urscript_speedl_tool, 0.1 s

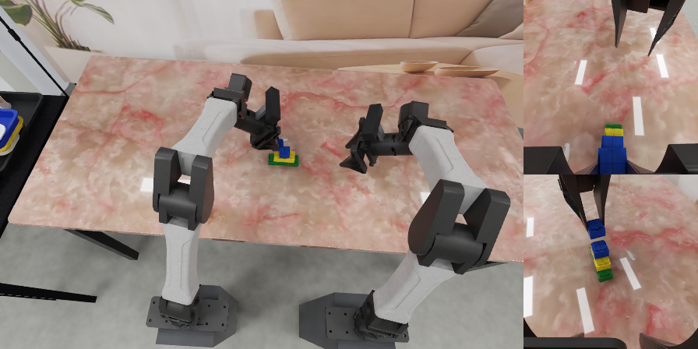R 251 679 416, -75 58 32, 37 -3 93, 63. L 46 683 460, 82 58 2, 1 1 -100, 29. Camera 787, 1 89 46, 100 -1 0

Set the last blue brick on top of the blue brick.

speedl(in_tool([0.000, 0.000, 0.000, 0.00, 0.00, 0.00]), a=5) # right
rq_move(38) # right
speedl(in_tool([0.000, 0.004, 0.021, -0.03, -0.01, 0.02]), a=5) # left
rq_move(176) # left
